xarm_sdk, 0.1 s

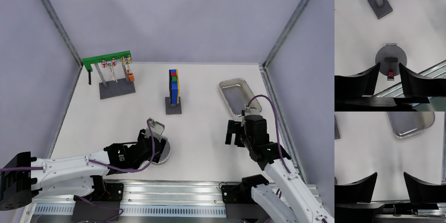R 223 -283 104, 71 -4 -71, -6 -100 0, 84. L 171 79 103, 68 -34 -65, -46 -89 -1, 58. Camera -110 12 854, 52 2 -85, 2 -100 -1
right.set_servo_cartesian([223.1, -283.5, 103.7, -179.7, -45.1, -3.6])
right.set_gripper_position(850)
left.set_servo_cartesian([171.4, 78.5, 103.5, -178.8, -49.8, -28.3])
left.set_gripper_position(589)

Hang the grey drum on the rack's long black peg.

right.set_servo_cartesian([223.3, -283.4, 103.9, -179.7, -45.1, -3.7])
left.set_servo_cartesian([172.3, 77.1, 103.7, -179.7, -50.0, -28.0])
left.set_gripper_position(585)
